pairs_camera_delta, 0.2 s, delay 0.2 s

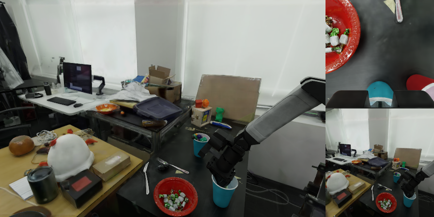R 238 318 637, -29 79 54, 61 -28 74, 6. Camera 593, 1 -93 -36

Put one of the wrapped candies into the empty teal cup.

position x=-1 y=+7 z=+3 rotation rx=+0.0 ry=-0.3 rz=-0.6 grip=-4
